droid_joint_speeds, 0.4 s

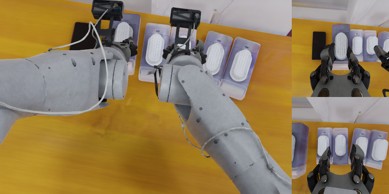R joints -24 -95 24 -44 -37 41 35, 649 25 105, 73 5 -69, 7 -100 0, 62. L joints -26 -81 67 -80 -83 21 18, 622 191 131, 72 6 -69, 11 -99 4, 35. Camera 228 45 882, 32 6 -95, 20 -98 0

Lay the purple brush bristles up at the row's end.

[-0.03, -0.01, 0.08, 0.00, -0.12, -0.02, 0.04, 0.48, 0.08, -0.04, 0.04, 0.08, 0.07, -0.02, 0.09, 1.00]
